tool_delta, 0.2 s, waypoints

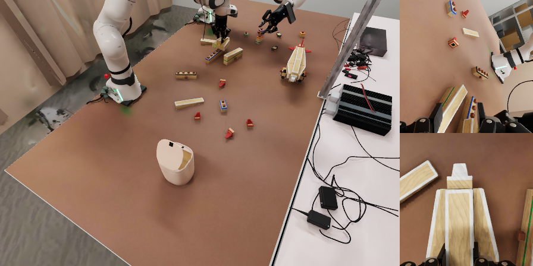R 110 754 1380, 0 100 2, 79 1 -61, 32. L 361 666 1334, -77 37 -52, -50 -85 14, 45. Camera 848, -3 78 62, 100 3 0

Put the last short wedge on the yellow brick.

R500501505499500501468 L500500500500500500499
